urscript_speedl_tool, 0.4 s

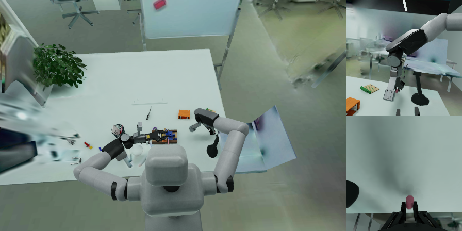R 311 1316 644, 50 86 -2, 3 1 100, 13. L -50 1163 554, 98 2 19, 19 -15 -97, 28. Camera 1345, 0 86 52, 100 0 0

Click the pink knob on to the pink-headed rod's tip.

speedl(in_tool([0.021, -0.021, -0.095, 0.01, 0.07, 0.01]), a=5) # right
rq_move(255) # right
speedl(in_tool([0.001, 0.001, 0.046, -0.01, 0.00, 0.00]), a=5) # left
rq_move(159) # left
